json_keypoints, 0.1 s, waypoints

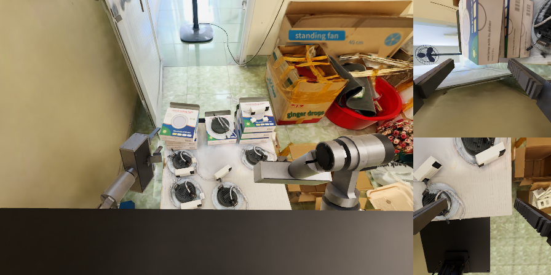R 363 -202 144, 22 0 -98, -3 -100 -1, 92. L 505 175 158, 88 -22 -42, -42 4 -91, 71. Base. Head 0 57. Camera 145 -2 740, 54 1 -84, 1 -100 -1
{"right": {"points": [336.9, -201.7, 261.3, 364.7, -145.9, 144.5, 360.9, -257.6, 143.8]}, "left": {"points": [399.7, 200.7, 208.4, 486.3, 176.5, 117.0, 524.7, 173.1, 199.1]}, "base": [0.0, 0.0, 0.000], "head": [0.000, 0.998]}

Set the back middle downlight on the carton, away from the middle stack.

{"done": true}
